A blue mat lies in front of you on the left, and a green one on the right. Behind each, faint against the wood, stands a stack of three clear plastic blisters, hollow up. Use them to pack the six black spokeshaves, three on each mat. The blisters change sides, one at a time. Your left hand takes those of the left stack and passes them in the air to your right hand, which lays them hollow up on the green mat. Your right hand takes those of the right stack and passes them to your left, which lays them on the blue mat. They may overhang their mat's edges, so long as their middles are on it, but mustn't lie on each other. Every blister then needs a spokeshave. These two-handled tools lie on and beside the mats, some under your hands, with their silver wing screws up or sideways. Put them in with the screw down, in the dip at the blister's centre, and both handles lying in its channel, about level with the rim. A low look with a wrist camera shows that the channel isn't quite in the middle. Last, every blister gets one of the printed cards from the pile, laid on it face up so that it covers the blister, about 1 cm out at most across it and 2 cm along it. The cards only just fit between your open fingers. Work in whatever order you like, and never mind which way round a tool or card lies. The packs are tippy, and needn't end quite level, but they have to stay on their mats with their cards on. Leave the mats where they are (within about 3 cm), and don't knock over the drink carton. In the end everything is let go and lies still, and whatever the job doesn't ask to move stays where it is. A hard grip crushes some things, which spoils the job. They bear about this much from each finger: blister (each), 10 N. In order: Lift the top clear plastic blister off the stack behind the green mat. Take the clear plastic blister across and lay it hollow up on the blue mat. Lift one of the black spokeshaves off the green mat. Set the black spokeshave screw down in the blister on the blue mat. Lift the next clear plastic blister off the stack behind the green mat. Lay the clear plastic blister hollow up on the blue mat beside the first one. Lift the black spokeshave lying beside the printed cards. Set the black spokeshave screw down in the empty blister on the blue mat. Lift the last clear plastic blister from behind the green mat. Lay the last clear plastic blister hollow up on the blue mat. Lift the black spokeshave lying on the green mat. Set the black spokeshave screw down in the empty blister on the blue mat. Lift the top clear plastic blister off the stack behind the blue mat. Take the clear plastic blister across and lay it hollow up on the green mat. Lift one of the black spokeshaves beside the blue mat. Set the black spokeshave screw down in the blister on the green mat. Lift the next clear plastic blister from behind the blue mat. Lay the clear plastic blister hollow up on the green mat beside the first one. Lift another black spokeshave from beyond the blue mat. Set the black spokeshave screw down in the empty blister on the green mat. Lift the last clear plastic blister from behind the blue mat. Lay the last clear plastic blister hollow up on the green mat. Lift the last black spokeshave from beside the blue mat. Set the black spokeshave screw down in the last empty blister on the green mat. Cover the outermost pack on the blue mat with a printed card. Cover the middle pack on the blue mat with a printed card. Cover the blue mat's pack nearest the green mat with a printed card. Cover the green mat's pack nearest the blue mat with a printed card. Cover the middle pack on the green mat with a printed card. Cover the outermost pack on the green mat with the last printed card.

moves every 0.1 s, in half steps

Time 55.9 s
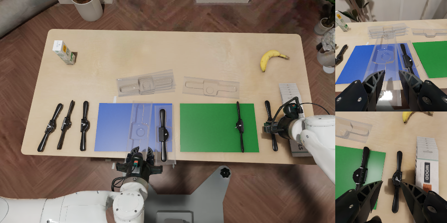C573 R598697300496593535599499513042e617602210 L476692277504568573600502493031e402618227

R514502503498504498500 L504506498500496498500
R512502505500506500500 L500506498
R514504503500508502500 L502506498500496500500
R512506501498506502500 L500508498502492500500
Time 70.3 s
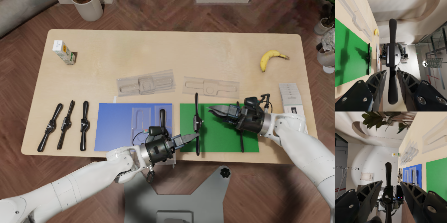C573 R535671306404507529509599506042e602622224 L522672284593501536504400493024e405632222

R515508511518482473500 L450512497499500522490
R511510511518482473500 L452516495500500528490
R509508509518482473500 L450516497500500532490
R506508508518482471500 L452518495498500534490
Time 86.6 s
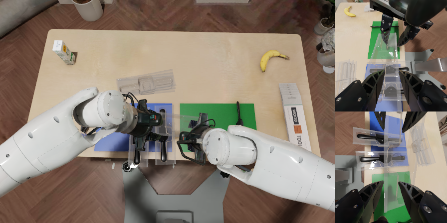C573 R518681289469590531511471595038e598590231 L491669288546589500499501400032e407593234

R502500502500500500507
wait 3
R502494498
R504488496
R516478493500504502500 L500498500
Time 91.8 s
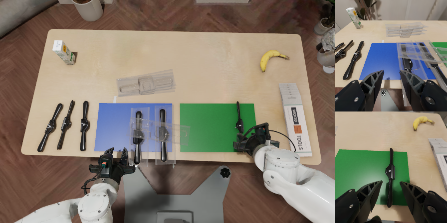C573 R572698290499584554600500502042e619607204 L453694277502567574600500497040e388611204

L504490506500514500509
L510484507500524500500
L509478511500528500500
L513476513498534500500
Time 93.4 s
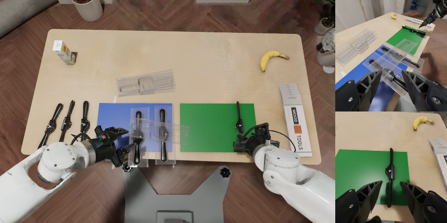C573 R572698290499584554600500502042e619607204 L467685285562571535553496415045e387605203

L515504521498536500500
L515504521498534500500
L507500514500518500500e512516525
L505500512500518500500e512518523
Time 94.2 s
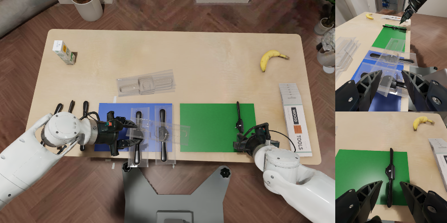C573 R572698290499584554600500502042e619607204 L471686289571570506516493401045e394609218

L507500510498534500500
L503502508498534500500
L503502508498534500500
L503502508498534500500
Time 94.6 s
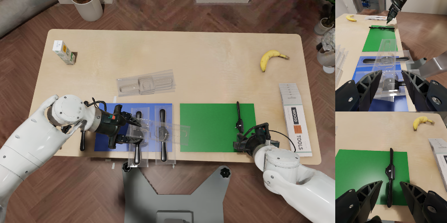C573 R572698290499584554600500502042e619607204 L473687290570570487489492401045e401611228

L500500506498520502500
L496500504
L496498498
L496498498
L496498498
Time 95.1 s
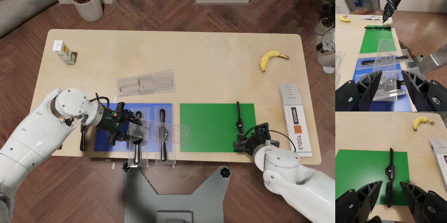C573 R572698290499584554600500502042e619607204 L473687291569571483484492402045e405611232

hold
hold
hold
L498506500498498498500
L500510500
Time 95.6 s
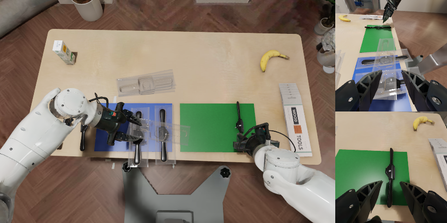C573 R572698290499584554600500502042e619607204 L472687291569570483485491402045e405612232

L502520500496500496500
L504528502494502494500
L500522502
L500518500
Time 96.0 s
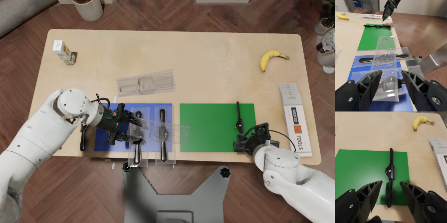C573 R572698290499584554600500502042e619607204 L472691291570568481484489402045e408614234

L502518500498500498500
L504520498
L504518498
L502514498
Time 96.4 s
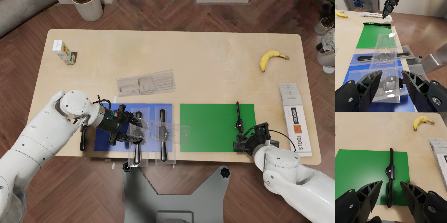C573 R572698290499584554600500502042e619607204 L472695291571568480484488402045e409616234

L502512498
L502512498
L504512498
L504510498
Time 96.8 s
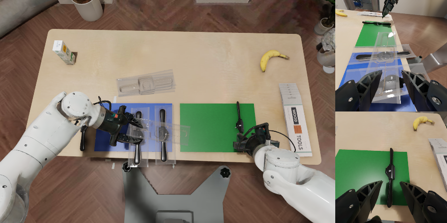C573 R572698290499584554600500502042e619607204 L472697291571568480484488402045e409617235

L504506498
hold
hold
hold
L502502500498500498484
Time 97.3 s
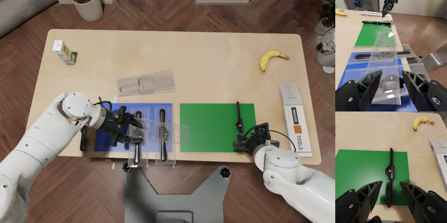C573 R572698290499584554600500502042e619607204 L472697290571568480484488402042e410617235

L502500500498500498484
L500500500500498500491
hold
hold
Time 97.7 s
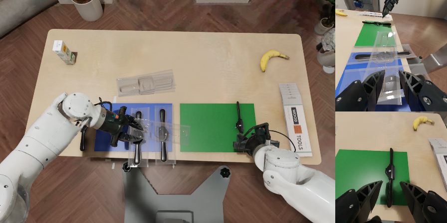C573 R572698290499584554600500502042e619607204 L473698290571567480484487402031e409617234

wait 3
L500496502
L500494500
L502480500
L500470500
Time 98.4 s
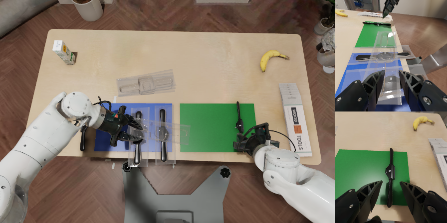C573 R572698290499584554600500502042e619607204 L473695290571568480485487402031e409616234

L500454502
L500446500
L500450500502496500500
L498458498502490500500
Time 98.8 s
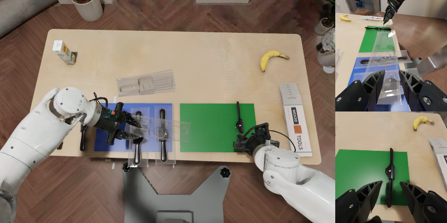C573 R572698290499584554600500502042e619607204 L472686290571568482487487402031e404612231

L494474494502480500500
L491486491502472500500
L487498485500466500500
L489502483500464500500
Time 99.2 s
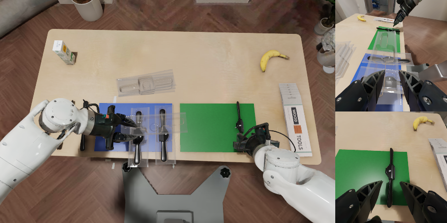C573 R572698290499584554600500502042e619607204 L470684290573569499510489401031e396609221

L489504481500464502500
L489504481502466502500
L489504481502466502500
L489506481500464502500
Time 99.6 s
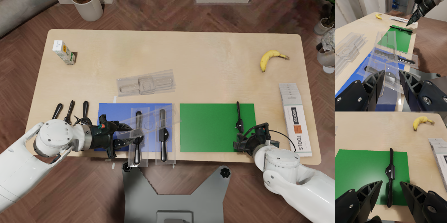C573 R572698290499584554600500502042e619607204 L467685288568570520536491407031e390607210

L489504481500464500500
L489504481500464500500
L487506481500464502500
L489506479500466502500
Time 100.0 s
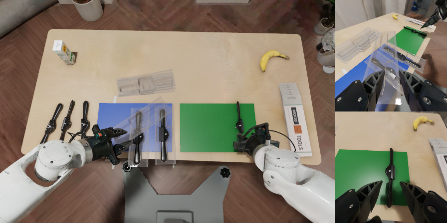C573 R572698290499584554600500502042e619607204 L463685286559570539561493421031e386606200

L489506479500466502500
L489508479500464502500
L489508479500464502500
L491508479500464502500
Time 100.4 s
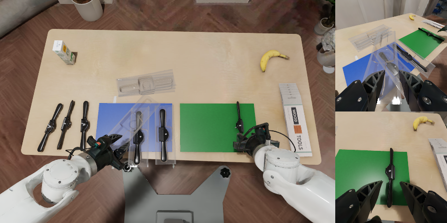C573 R572698290499584554600500502042e619607204 L460686283545571555580496440031e385604195

L491506481500464502500
L491508479500466500500
L489508479500466500500
L489508479500464502500
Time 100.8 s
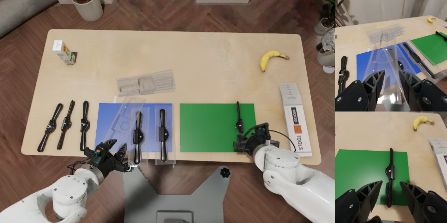C573 R572698290499584554600500502042e619607204 L456687281527570566594498465031e385605194

L493508480500464502500
L495508480500466500500
L493510482500468500500
L493514482500470502500
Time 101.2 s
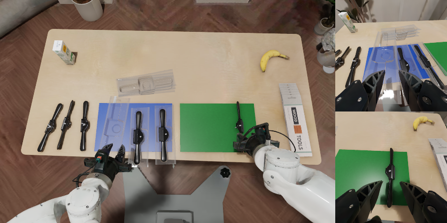C573 R572698290499584554600500502042e619607204 L453688278507569572600500490031e386608199

L497518484500478502500
L501522486498486500500e507528512
L499516492498494500500e504520502
L500514494
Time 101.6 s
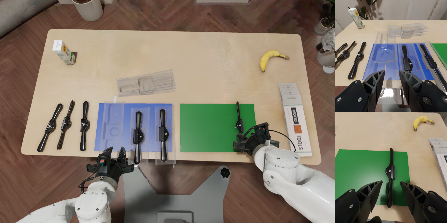C573 R572698290499584554600500502042e619607204 L452691277501569572600500499031e387612202

L500514498
L502512498
L500510498
L500510498
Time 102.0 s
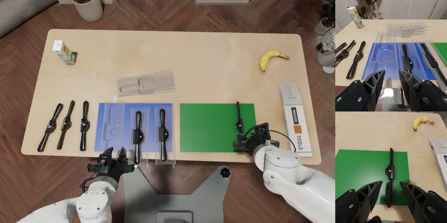C573 R572698290499584554600500502042e619607204 L452693277501569572600500499031e388613202

L500512498
L502512498
L502508498
L502504498
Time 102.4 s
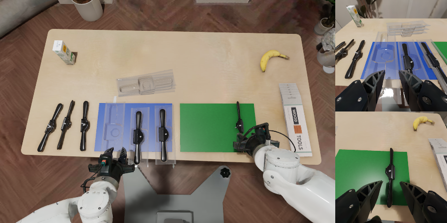C573 R572698290499584554600500502042e619607204 L453694277501569572600500499031e388614203

L500502498
hold
R500504500 L500508498
R500508502500502500500 L500512500
R498520504 L500522500
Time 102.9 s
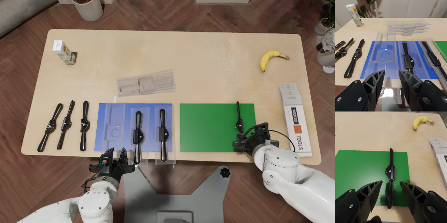C573 R572699291499584555600500501042e619608205 L453696277501569572600500499031e388614203

R498532504 L500528500
R498540502500502500500 L500532498
R498538502 L502528498502500500500
R498530500 L500520498
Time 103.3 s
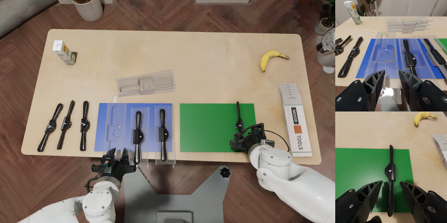C573 R572705292500583555600500500042e617610208 L453701277501569573600500499031e389617205

R500524500 L500516496
R500522500 L500510500
R500520498 L502508500
R500516498 L500508500
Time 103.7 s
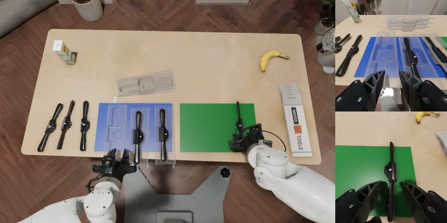C573 R572708292500584555600500500042e616612209 L453703277501569573600500499031e390618206

R502514500 L500510498
R502514500 L500512498
R500512500 L502512498
R500512498 L502506500
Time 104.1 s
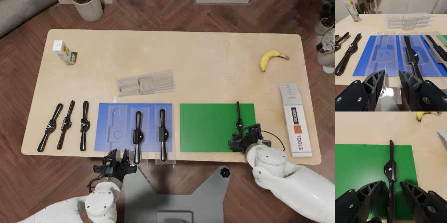C573 R572710293500584555600500500042e616612210 L453705277501569573600500499031e390619206

R500512498
R502510498
R500506498
hold
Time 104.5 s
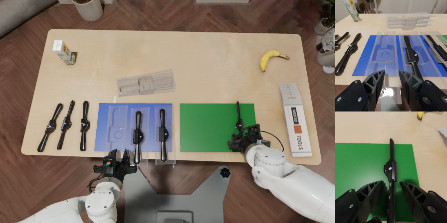C573 R572711293500584555600500500042e615613210 L453705277501569573600500499031e390619206

hold
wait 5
R502500500500500500460 L500500500500500500511
R500500500500500500460 L500500500500500500511
R500500500500500500472 L500500500500500500507
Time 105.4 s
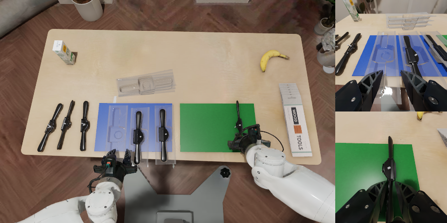C573 R572711293500583555600500500017e615613210 L453705277501569573600500499041e390619206

R500502498498500500484
R500502498498500500484
R500502498498500500484
hold
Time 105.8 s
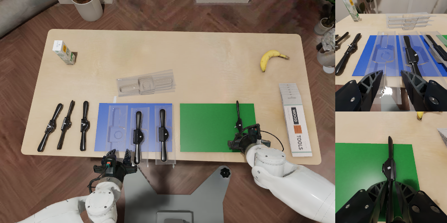C573 R572711293500584555600500500017e615613211 L453705277501569573600500499042e390619206

hold
L500494498
L500486496
R500500498 L499470492
R500498498 L499458492498502500500
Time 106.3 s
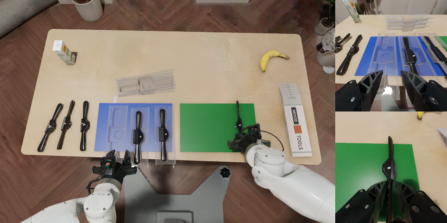C573 R572711293500584555600500500017e615613210 L453702275501569572600500499042e389617205

R500486498 L508448499498510504500
R500472498 L514440507500516506500
R498450502502500500486 L525440516498524506500
R501432508504500502488 L528442526497530508500
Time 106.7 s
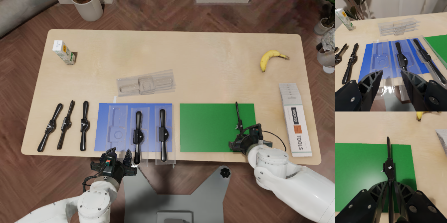C573 R572706291500585553600500500013e616611209 L457691276508572569598505483042e387612202

R501450512504500502488 L520454527499524508500
R503476512504502500488 L511468521502514504500
R500490506 L509480511500508502500
R499490508 L505484510500506504500
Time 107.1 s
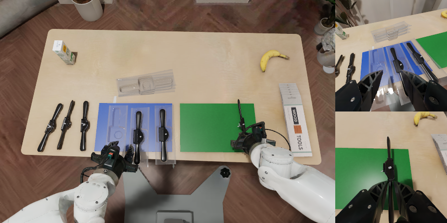C573 R572703291500585553600500500013e617609208 L460686280513573568596508473042e387610202

R499490508 L507486510500508502500
R499490508 L508486507500508502500
R498492506 L505486508500506504500
R498496504 L505488508500506502500
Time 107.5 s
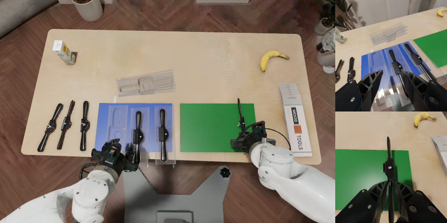C573 R572702292500584554600500500013e617609208 L461683281515573566594510468042e387609202

L504494504
hold
hold
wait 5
R498496500502498498490 L502496504498504502500
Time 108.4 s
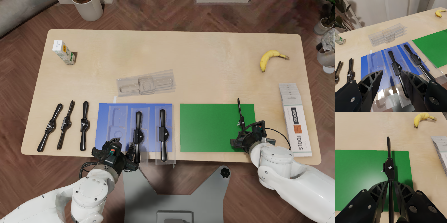C573 R572702293500584555600500500013e617609208 L462683281516573566594510466042e387609202

R494492502506496496490 L506494508498508502500
R482484505511490489490 L517486519498514504500
R476480506513484485490 L526482524496522506500
R464474506517480483490 L532474534494530506500
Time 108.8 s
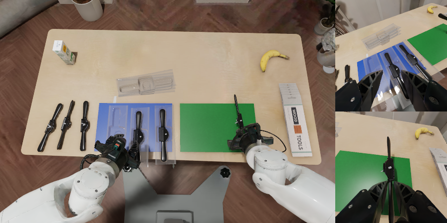C573 R569697295503578562599490508013e617609209 L466681284522576561588512453042e388609205

R464470508519480479490 L534472538495534508500
R458470507519478479490 L535468544497534510500
R458470509521478479490 L535468542495534510500
R460474507521478479490 L535468542495534510500
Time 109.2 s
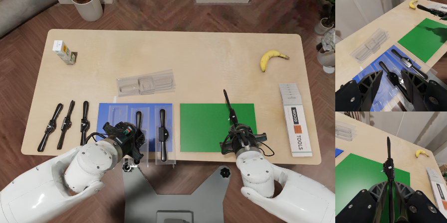C573 R561690298504566575594472519013e615609212 L473676291531581549571514431042e391608213

R460478507519478479490 L535468542495532508500
R460486509519478479490 L537470542495532508500
R460490509521478479490 L535470542495534510500
R462496506521478477490e485520517 L535472540495534510500
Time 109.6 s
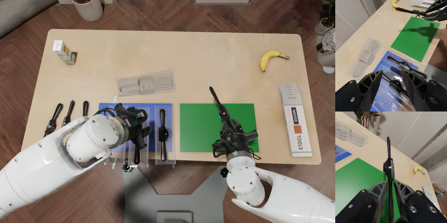C573 R553685301501552585584453527013e612610216 L481671298536586536550515415042e398605224

R462500504519478477490e485522517 L535470540495534510500
R464504504517480479490 L533470540495534510500e550444557
R464502506519478477490 L533470540495532510500e558440556
R466502506519478477490 L525474539495532512500
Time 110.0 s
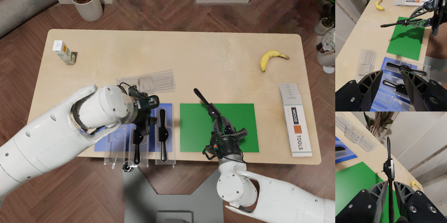C573 R545683303494538592570436531013e608613220 L488666305538590522525512404042e408596235

R466500508519480477490 L522478533495532510500
R466500508521480477490 L514484525497526508500
R464500508521480477490 L511488517497522508500
R466502508518480475490 L509492511496516506500
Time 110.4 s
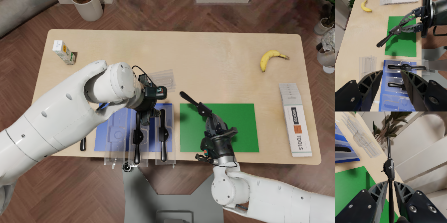C573 R538681305485525596554421529013e604615225 L491663308535593511506510401042e417590242

R466498508520478475490 L507492512498512504500
R467494510521478477490e483508513 L505494510498508502500
R469494512521480477490e483508513 L506494508500506502500
R469496512521482477490 L504498506
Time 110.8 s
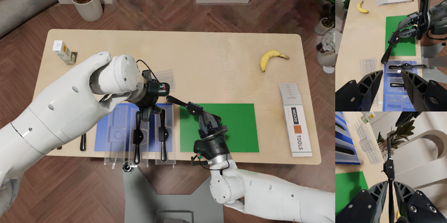C573 R530679308473513595536409522013e600615228 L492662310534594508500509400042e421589244

R467496510521480477490 L504498502
R467488512523478477490
R467482514522480475490
R471482512521482477490
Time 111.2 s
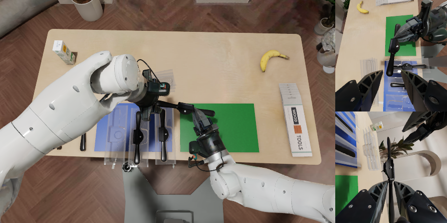C573 R523676310460503591517402511013e595614232 L492662310534594509500509400042e421589244

R475482510517484483490
R483486509513488485490
R490492507507494492490
R492494506507494492490
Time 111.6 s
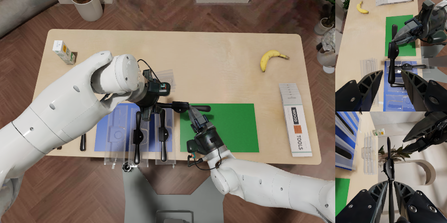C573 R519673311453499588509400504013e593612234 L492662310534594508500509400042e421589244

R492494505507494492490
R492494506507494492490
R492494505507494492490
R492494505507494492490
